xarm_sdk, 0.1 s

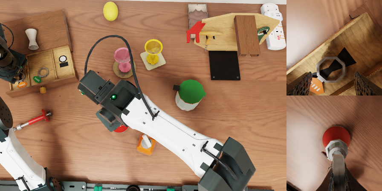R 232 57 147, 13 13 -98, 69 -72 0, 11. L 400 442 43, 8 19 -98, 94 -34 1, 52. Camera 47 -26 869, 32 1 -95, 3 -100 0
right.set_servo_cartesian([231.9, 56.7, 147.4, -179.8, -10.7, 43.7])
right.set_gripper_position(95)
left.set_servo_cartesian([399.8, 441.6, 42.7, 179.3, -11.9, 70.2])
left.set_gripper_position(462)

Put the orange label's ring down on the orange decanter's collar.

right.set_servo_cartesian([233.6, 58.9, 150.2, -179.5, -11.9, 43.6])
right.set_gripper_position(0)
left.set_servo_cartesian([398.0, 440.9, 32.9, 179.8, -11.7, 69.6])
left.set_gripper_position(461)
